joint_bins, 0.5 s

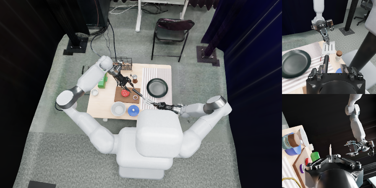R joints 24 45 -127 95 -29 16 72, 345 -46 171, 19 98 7, 24 -11 96, 2. L joints -27 -39 62 -82 -46 4 86, 420 112 266, -37 -62 -69, -90 43 9, 45. Camera -21 28 1351, 35 1 -94, 5 -100 1

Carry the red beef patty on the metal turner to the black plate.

121 112 141 125 99 119 126 0 113 127 151 127 116 121 121 133
